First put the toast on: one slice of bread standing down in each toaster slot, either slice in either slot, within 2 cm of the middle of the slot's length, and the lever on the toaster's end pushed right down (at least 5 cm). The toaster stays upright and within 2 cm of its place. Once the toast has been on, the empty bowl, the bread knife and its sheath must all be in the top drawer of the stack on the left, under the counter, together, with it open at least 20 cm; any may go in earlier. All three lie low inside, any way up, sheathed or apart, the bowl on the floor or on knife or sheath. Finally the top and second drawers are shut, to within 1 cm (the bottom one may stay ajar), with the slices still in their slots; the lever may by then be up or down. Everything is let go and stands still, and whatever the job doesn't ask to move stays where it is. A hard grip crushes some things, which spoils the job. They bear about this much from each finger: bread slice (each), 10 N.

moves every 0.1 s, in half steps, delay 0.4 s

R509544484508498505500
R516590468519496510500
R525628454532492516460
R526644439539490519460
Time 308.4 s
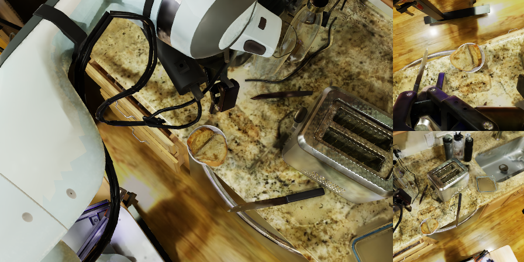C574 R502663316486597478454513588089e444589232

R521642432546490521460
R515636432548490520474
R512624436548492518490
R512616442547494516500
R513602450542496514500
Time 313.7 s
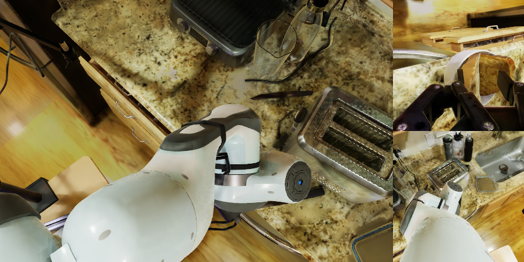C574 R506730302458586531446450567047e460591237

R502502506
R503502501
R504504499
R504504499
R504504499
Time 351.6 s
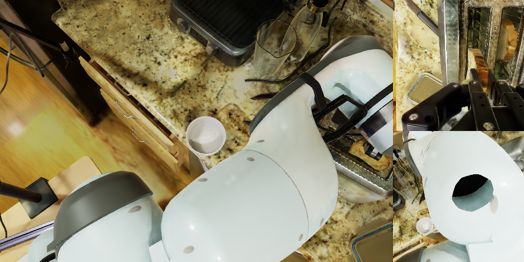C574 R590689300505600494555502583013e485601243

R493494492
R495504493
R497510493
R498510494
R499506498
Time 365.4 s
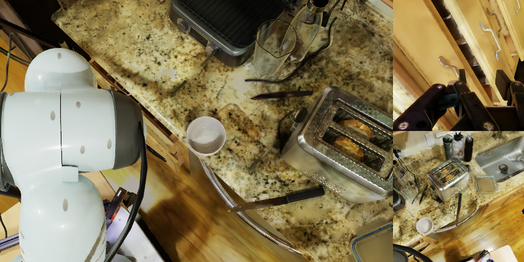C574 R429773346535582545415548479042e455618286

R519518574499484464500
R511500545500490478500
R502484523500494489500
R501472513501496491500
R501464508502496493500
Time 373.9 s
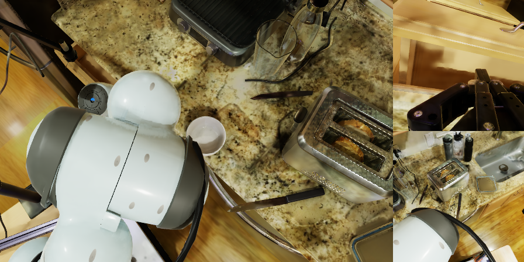C574 R452764345506596528412491547001e478613272

R480516499
R471506485
R462500474
R447500456
R430500434497500503500
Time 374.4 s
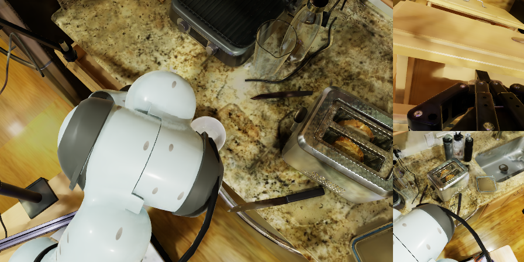C574 R452773345505596528412491546001e482620277

R417498416496500506500
R411498406496498506500
R413496400496498506500
R416494402495498504500
R420494402495500504500
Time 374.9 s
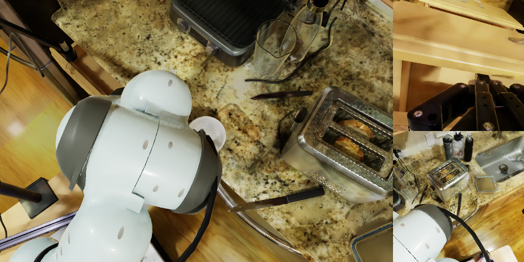C574 R447774342506595529412491547001e482620277

R421494404
R442494426
R463494448
R483494468
R495494482
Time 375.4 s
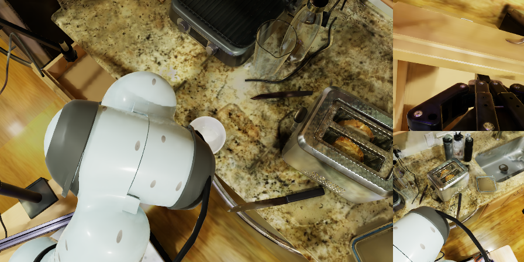C574 R433774328503596527412490547001e479618277

R502494489
R503494490
R502494493
R499494496
R497496499
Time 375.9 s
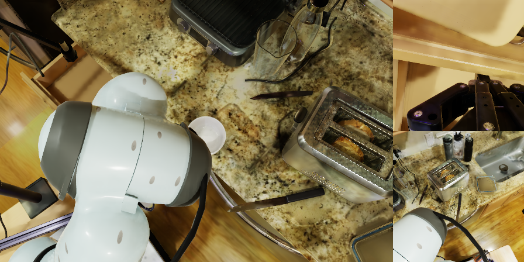C574 R427774322502596526412489547001e478617277

R496498500
R496498501
R496498501
R497500503
R497500503
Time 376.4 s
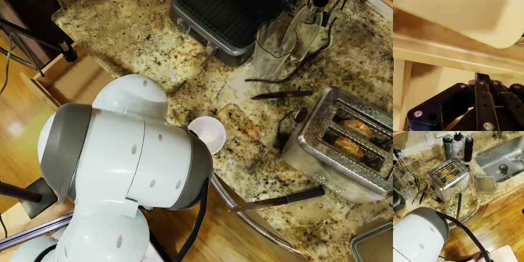C574 R428773320503596526412490547001e478616276

R497500503
R497500503
R497500503
R497500503
R501470508
R507440512
R530394529502502499500
R563358542503502492500
R608350566509504484500
R641354579512506476500
R662372582513508473500
R667388580510510477500
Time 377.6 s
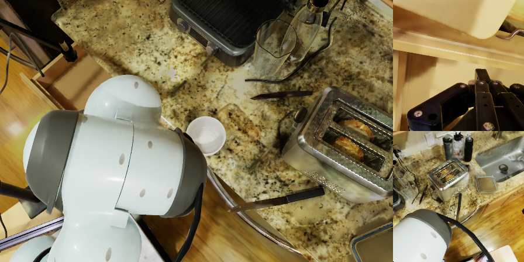C574 R426766322499597525413486548001e475611271

R673400571506514483540
R676406564503516486540
R681410543500518489540
R682410527499520492533
R681412493496524495520
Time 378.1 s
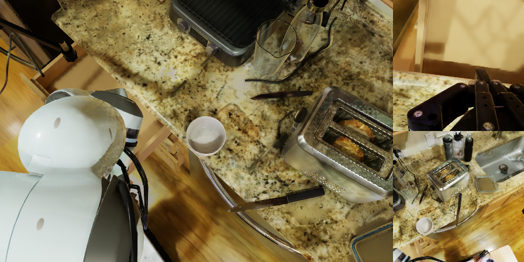C574 R448742337510595530415493552001e458595253

R688412465493526498506
R685422430491530504500
R671430409490530508500
R650450394492530514500
R636468384494530517500
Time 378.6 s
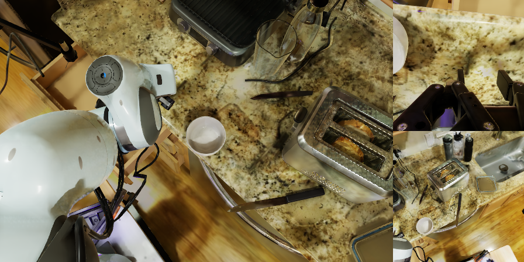C574 R479727343518594528423496564046e449591244

R627488377498528522500
R623504372498528524500
R624520370502526527500
R626528369504526526500
R629542376506524528500
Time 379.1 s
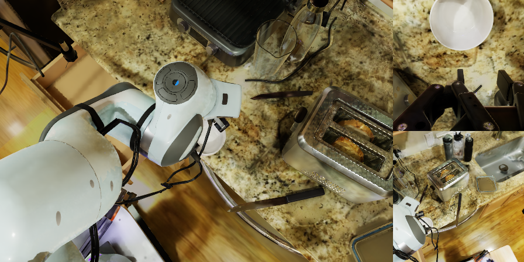C574 R512717325519596519440496580046e444590235

R631556384509524529500
R634572398512522532500
R641584408514520531500
R637592422515518528500
R633596434514516527500
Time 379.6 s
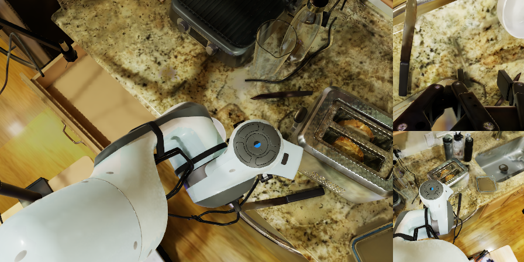C574 R535718298511598518459488590046e449590232

R616600452515512522500
R602602465514508520500
R573580483512504515500
R549556494508500510500
R530534501507496506500
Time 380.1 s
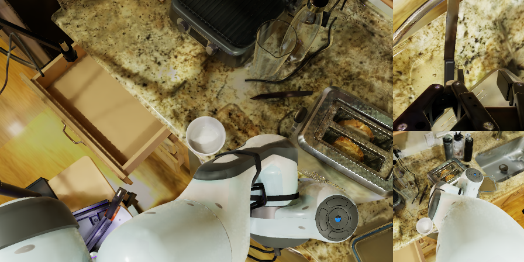C574 R556729279500597525477476594046e467593235

R521520505506494504500
R516514503506494504500
R513516501506496504500
R515518499503496503500
R513518495
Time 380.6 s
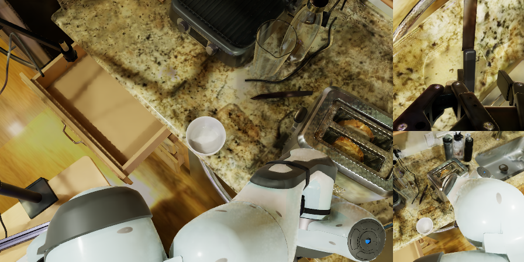C574 R565738275496596528483472594046e481599238

R509516496
R504508500
hold
R497496503
R494492502
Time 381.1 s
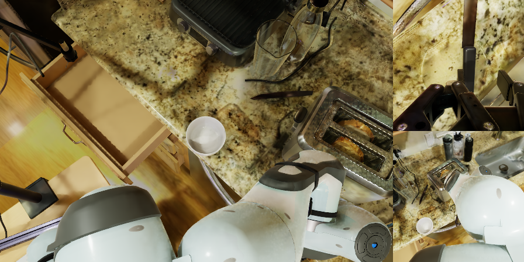C574 R566740275494595530482470594046e483600238

R494494502
R496494500
R496494500
R497494497
R497494497
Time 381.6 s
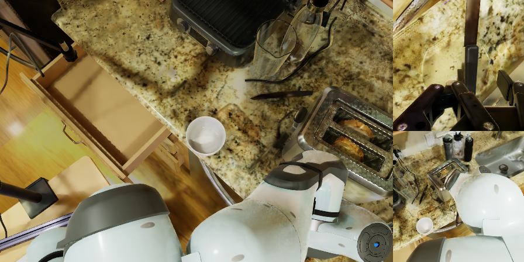C574 R567741276493595530481470593046e485601239

R497494497
R496494500
R496494500
R494496500
R493498498
R493500498
R495500498
hold
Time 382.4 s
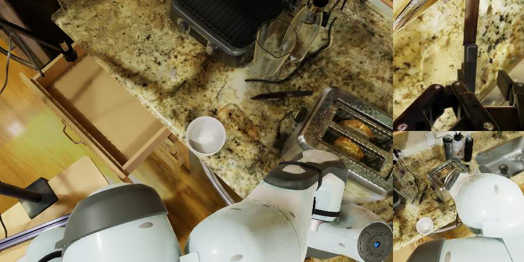C574 R567740276494595530481470593046e485601239

hold
hold
hold
R501524504
R499548509
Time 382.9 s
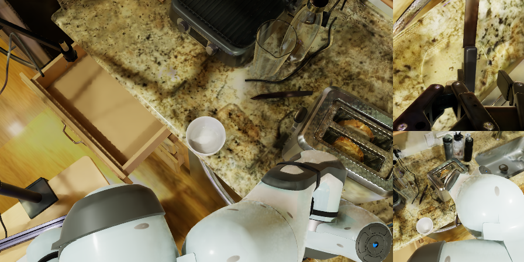C574 R566740276494595530481470593046e484600239

R501566513
R506582515
R509582514
R513578512
R516558509
R521538509501494497500
R523526510503494497500
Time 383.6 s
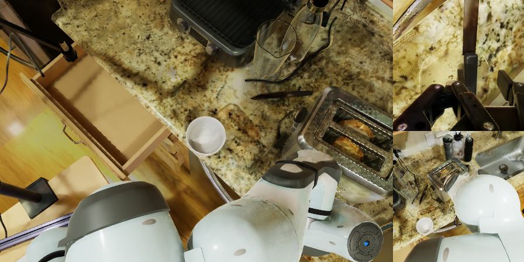C574 R564745277493595530483469594046e486601240

R523518510503496497500
R523520509501496497460
R520520507501496497460
R519520506501496497460
R514518503502498499470
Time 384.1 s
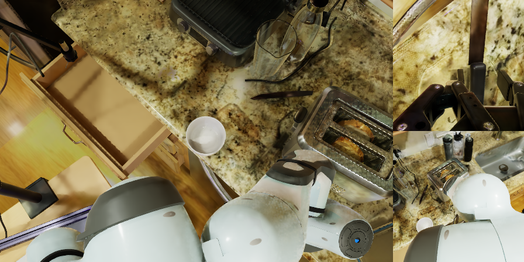C574 R563751277493595529483470594046e490604241

R511514500500498500483
R508514499500498500484e513510501
R508514499500498500484
R507514502500498500486
R503516501500498500494
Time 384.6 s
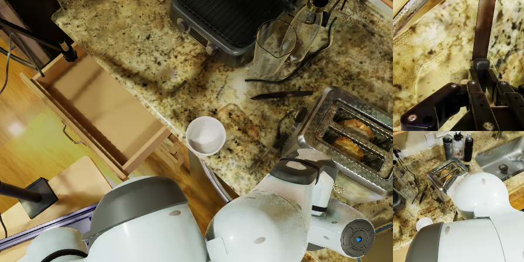C574 R565752278493595530482469593017e491605242

R500518500
R500516500
R498516501
R498516501
R498516501
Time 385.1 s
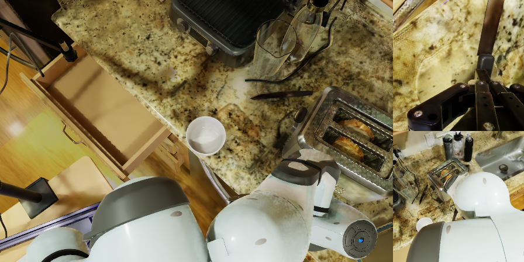C574 R566752278494595530481469593001e491605241

R498516501
R498516501
R498516501
R498516501
R498516501
R498516501
R498516501
R498516501
R498516501
R498516501
R498516501
R498516501
R498516501
R498516501
R498516501
R497500499
R497486499
R497470499
R497454497
R476454477493488488534
R453458454488476475534
R428462435479474463534
R406464427474478459521
R407468452478498470508
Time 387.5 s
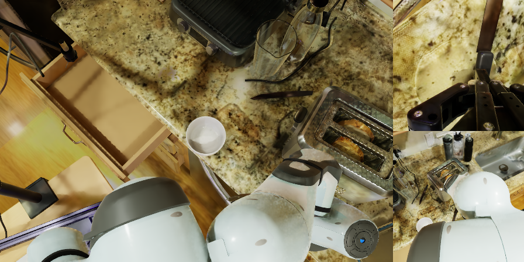C574 R567751278495595531480469593001e491605241

R417472478484516480500
R462468512495532491500
R502464538499542498500
R534460551501542502500
R551458556504542505500
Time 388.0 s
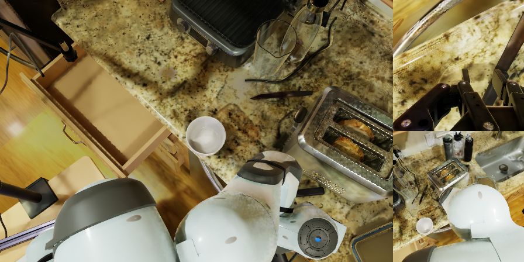C574 R560750269512597519466486593035e483600241

R537468542504530505500
R521482522501516504500
R507494502497508503500
R500500494497504503500
R496498495497504503500
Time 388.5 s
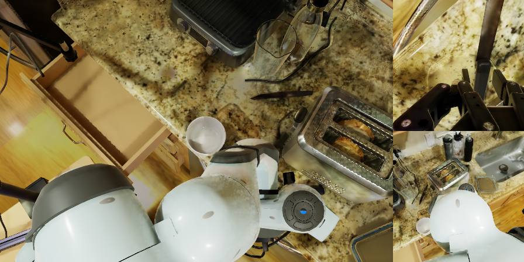C574 R562745277517597515489487599035e479599244

R497496499
R496494501
R496494501
R496494501
R497496499
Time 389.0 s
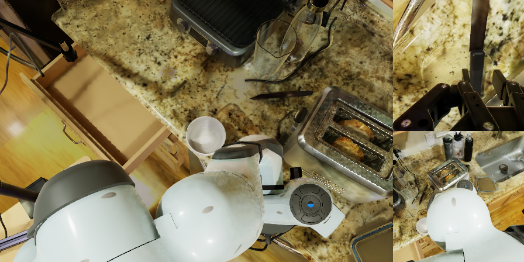C574 R564744278517597514494486599035e479599245

R497496499
R497496499
R497496499
R501520504
R505546507
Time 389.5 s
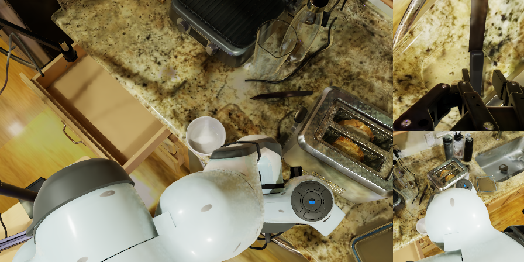C574 R564744279517598514495487599035e479599246

R505560509
R511570507
R516558503
R517542500
R515526501
R513514501
R509510501
R506506500
